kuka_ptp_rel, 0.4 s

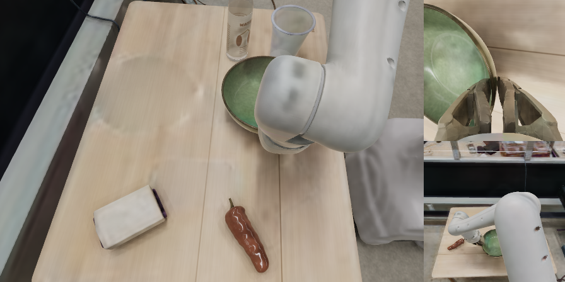R joints 19 45 47 91 -43 80 -103, 516 62 77, 2 -37 -93, -2 93 -37, 7. Camera 614 338 554, 3 -46 -89, -100 -7 0

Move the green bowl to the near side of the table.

PTP_REL {A1 0.29, A2 0.59, A3 2.55, A4 4.69, A5 -0.44, A6 -1.66, A7 8.29}
GRIP(0.0)
